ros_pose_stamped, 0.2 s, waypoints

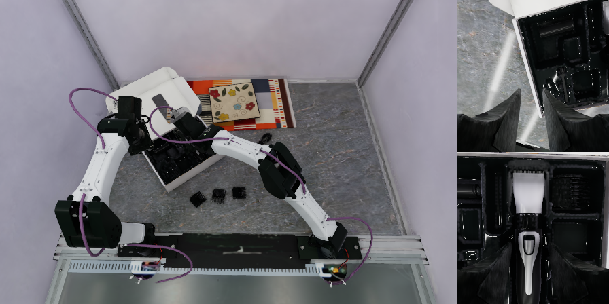R 378 179 67, 57 43 -70, 60 -80 1, 44. L 295 320 163, 45 19 -87, 39 -92 -1, 25. Camera -165 -4 944, 49 4 -87, 1 -100 -3
right_pose: {position: {x: 0.3783, y: 0.1795, z: 0.0668}, orientation: {x: -0.874, y: -0.294, z: -0.369, w: 0.119}}
right_gripper: {position: 0.0439}
left_pose: {position: {x: 0.2949, y: 0.3200, z: 0.1633}, orientation: {x: -0.949, y: -0.190, z: -0.246, w: 0.053}}
left_gripper: {position: 0.0254}

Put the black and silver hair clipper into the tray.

right_pose: {position: {x: 0.3785, y: 0.1787, z: 0.0742}, orientation: {x: -0.872, y: -0.292, z: -0.372, w: 0.125}}
right_gripper: {position: 0.0492}
left_pose: {position: {x: 0.2949, y: 0.3200, z: 0.1633}, orientation: {x: -0.949, y: -0.189, z: -0.246, w: 0.052}}
